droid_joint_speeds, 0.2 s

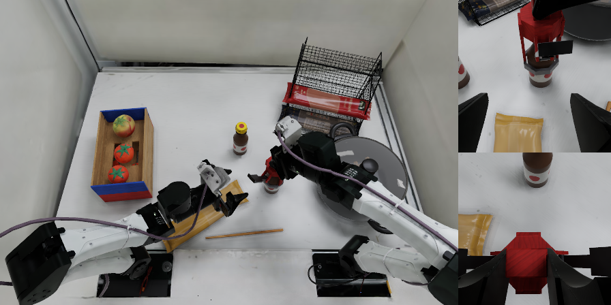R joints 41 61 46 -18 2 0, 257 -92 182, 66 52 -54, 63 -78 2, 32. L joints -56 57 16 35 1 1, 192 23 162, 55 -83 -9, -83 -55 1, 79. Camera -155 46 951, 49 -1 -87, 0 -100 1

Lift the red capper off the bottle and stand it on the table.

[0.00, 0.00, 0.10, -0.09, 0.01, -0.02, 1.00, 0.00, 0.00, 0.00, 0.00, 0.00, 0.00, 0.09]
